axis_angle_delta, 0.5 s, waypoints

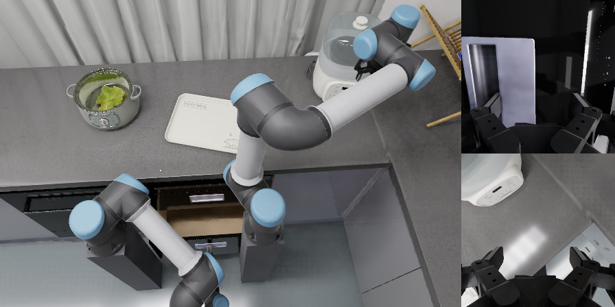R 371 -695 1012, 0 -1 -100, -71 -71 0, 85. L 58 -70 224, 94 0 35, -35 -1 94, 85. Camera -409 -144 1917, 51 -4 -86, -7 -100 0

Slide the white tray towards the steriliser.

right position: 0.0 0.0 0.0; rotation: 0.20 0.27 0.94 0.1
left position: -2.1 -0.1 -1.1; rotation: -0.18 0.90 -0.39 0.4; gripper: 8.4
